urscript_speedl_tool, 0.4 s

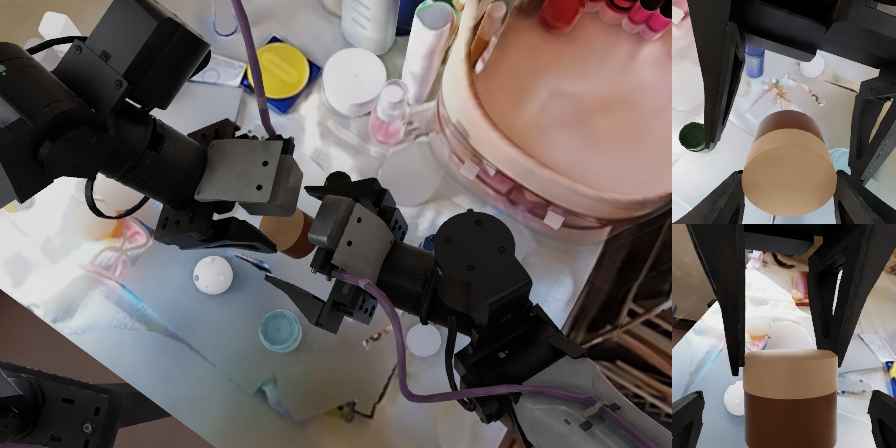R -35 542 130, -88 26 39, 39 -7 92, 87. L -62 520 140, 65 73 -21, -17 -13 -98, 44. Camera 704, 0 97 26, 100 0 0

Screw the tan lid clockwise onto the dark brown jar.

speedl(in_tool([-0.012, -0.069, -0.159, 0.06, -0.34, -0.30]), a=5) # right
rq_move(6) # right
speedl(in_tool([-0.173, -0.108, -0.058, 0.16, -0.87, 0.06]), a=5) # left
rq_move(255) # left
